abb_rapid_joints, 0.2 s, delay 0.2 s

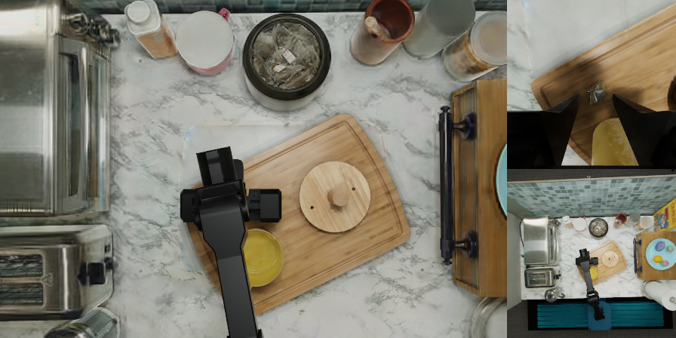R joints 11 139 126 -75 1 12, 470 91 50, 4 -1 -100, -1 -100 1, 50. Camera 505 29 959, 4 2 -100, -1 -100 -2
MoveAbsJ [11.3,138.8,125.8,-74.8,1.0,11.9], vmax, fine, tool0;
g_MoveTo 50.3;

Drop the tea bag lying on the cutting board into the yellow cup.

MoveAbsJ [11.2,139.3,124.9,-73.9,0.9,12.1], vmax, fine, tool0;
g_MoveTo 51.5;
